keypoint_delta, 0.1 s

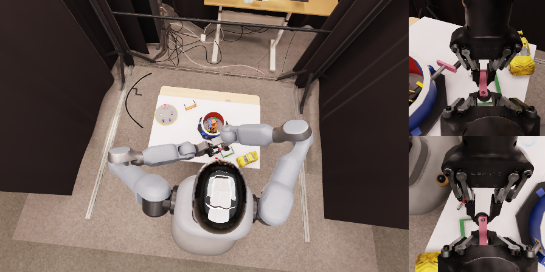R 144 1323 350, 0 100 -1, -33 0 95, 14. L 117 1317 339, 67 71 21, 31 -2 -95, 25. Camera 1400, 1 95 31, 100 -1 0

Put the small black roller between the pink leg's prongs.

R500500500496500513505500487 L500501501496500512504499490
